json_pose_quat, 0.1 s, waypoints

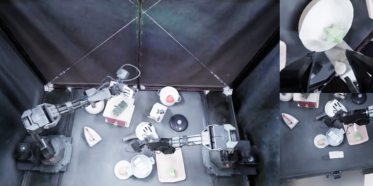R 131 -78 71, 57 0 -82, 70 53 48, 56. L 342 39 184, 54 -53 -66, 52 82 -24, 66. Camera -220 1 1242, 45 -1 -89, 2 -100 2
{"right": {"position": [0.131, -0.078, 0.071], "rotation": [0.263, 0.462, 0.835, 0.144], "gripper": 0.056}, "left": {"position": [0.342, 0.039, 0.184], "rotation": [0.353, 0.205, 0.887, -0.216], "gripper": 0.066}}

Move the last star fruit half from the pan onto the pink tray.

{"right": {"position": [0.139, -0.071, 0.075], "rotation": [0.258, 0.467, 0.832, 0.150]}, "left": {"position": [0.341, 0.039, 0.185], "rotation": [0.352, 0.206, 0.886, -0.220], "gripper": 0.067}}
